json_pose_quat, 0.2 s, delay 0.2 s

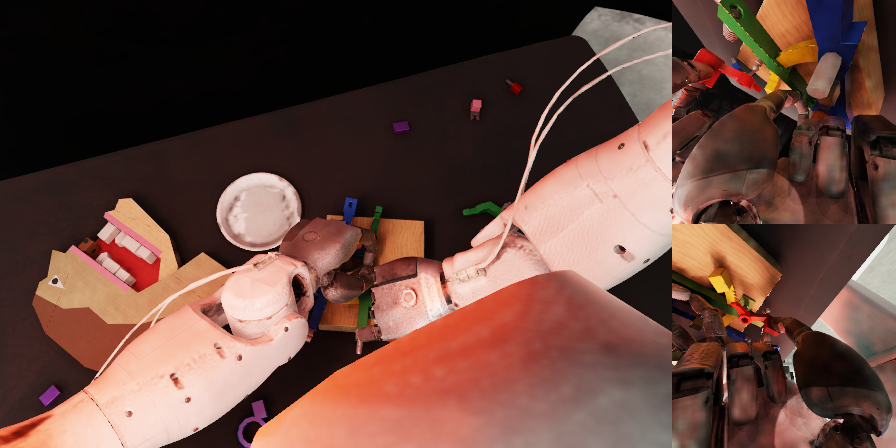R 274 -53 94, 2 6 -100, -56 -82 -6, 5, tips -45 -86 191, -45 -99 193, -28 -77 96, -8 -81 89, 9 -88 81. L 376 -70 63, -17 -48 -86, 95 -33 0, 0, tips -45 90 186, -45 96 188, -29 79 95, -10 81 92, 9 87 82. Camera 186 62 801, 34 -14 -93, -37 -93 0
{"right": {"position": [0.274, -0.053, 0.094], "rotation": [0.030, -0.955, 0.296, -0.003], "gripper": 0.005, "thumb": [-0.045, -0.086, 0.191], "index": [-0.045, -0.099, 0.193], "middle": [-0.028, -0.077, 0.096], "ring": [-0.008, -0.081, 0.089], "little": [0.009, -0.088, 0.081]}, "left": {"position": [0.376, -0.070, 0.063], "rotation": [0.152, 0.785, 0.561, -0.214], "gripper": 0.000, "thumb": [-0.045, 0.090, 0.186], "index": [-0.045, 0.096, 0.188], "middle": [-0.029, 0.079, 0.095], "ring": [-0.010, 0.081, 0.092], "little": [0.009, 0.087, 0.082]}}

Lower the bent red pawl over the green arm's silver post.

{"right": {"position": [0.274, -0.053, 0.091], "rotation": [0.028, -0.955, 0.296, -0.007], "gripper": 0.000, "index": [-0.044, -0.099, 0.192]}, "left": {"position": [0.376, -0.069, 0.061], "rotation": [0.149, 0.785, 0.563, -0.212]}}
